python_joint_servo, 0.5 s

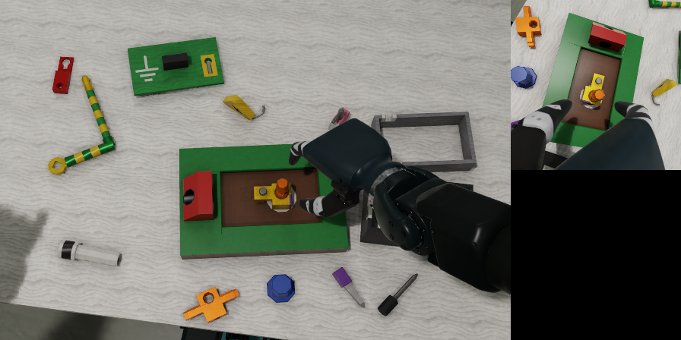R joints -112 -34 131 -1 48 3 -14, 489 -19 152, -2 48 -88, 90 39 19, 47, tips -5 58 202, 1 119 199, -12 80 139, -35 88 135, -57 99 133. L joints -67 109 -78 -34 1 0 3, 345 359 225, 16 -29 -94, 96 -16 21, 49, tips -17 71 179, -7 172 173, 5 111 123, 28 117 119, 51 127 115. Camera 196 -3 1006, 33 5 -94, 14 -99 0
right.servo_j([-1.947, -0.591, 2.288, -0.025, 0.830, 0.058, -0.250])
right.gripper.move(0.047)
right.move_thumb(-0.005, 0.058, 0.202)
right.move_index(0.001, 0.119, 0.199)
right.move_middle(-0.012, 0.080, 0.139)
right.move_ring(-0.035, 0.088, 0.135)
right.move_little(-0.057, 0.099, 0.133)
left.servo_j([-1.170, 1.905, -1.363, -0.593, 0.022, 0.003, 0.045])
left.gripper.move(0.049)
left.move_thumb(-0.017, 0.071, 0.179)
left.move_index(-0.007, 0.172, 0.173)
left.move_middle(0.005, 0.111, 0.123)
left.move_ring(0.028, 0.117, 0.119)
left.move_little(0.051, 0.127, 0.115)

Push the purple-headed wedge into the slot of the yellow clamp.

right.servo_j([-1.958, -0.694, 2.303, -0.117, 0.413, -0.006, -0.362])
right.gripper.move(0.053)
right.move_thumb(-0.005, 0.059, 0.202)
right.move_index(0.001, 0.118, 0.199)
left.gripper.move(0.053)
left.move_thumb(-0.016, 0.072, 0.180)
